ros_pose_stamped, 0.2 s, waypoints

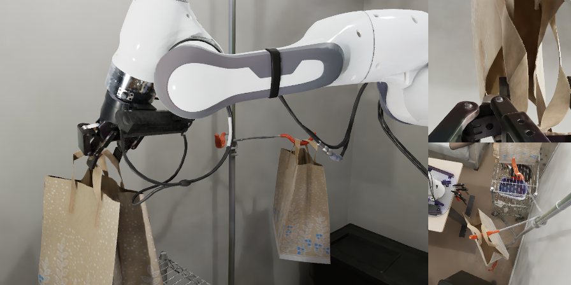R 606 411 456, 56 9 -82, -12 99 3, 50. Camera 59 635 580, 70 -70 -16, -71 -71 0
pose: {position: {x: 0.6064, y: 0.4114, z: 0.4561}, orientation: {x: -0.052, y: 0.954, z: 0.033, w: 0.294}}
gripper: {position: 0.0500}

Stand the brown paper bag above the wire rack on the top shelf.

pose: {position: {x: 0.6206, y: 0.4361, z: 0.4278}, orientation: {x: -0.013, y: 0.960, z: 0.020, w: 0.281}}
gripper: {position: 0.0103}
